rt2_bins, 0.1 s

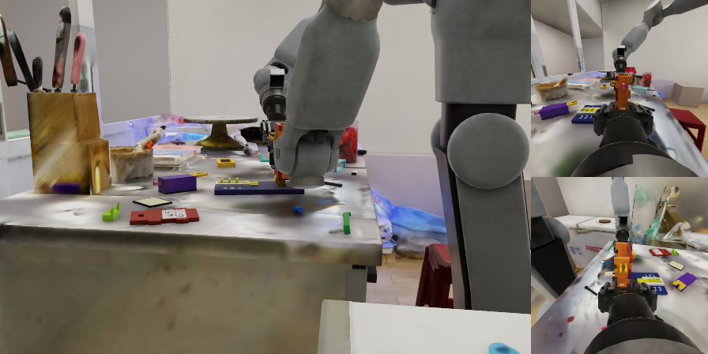R 420 -71 78, -20 79 -58, 97 25 1, 37. L 396 23 77, 23 -96 -18, -97 -24 0, 36. Camera 256 1110 236, 17 -97 -18, -99 -17 0

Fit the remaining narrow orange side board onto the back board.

0 127 128 128 128 128 128 131 128 128 128 128 128 130 132
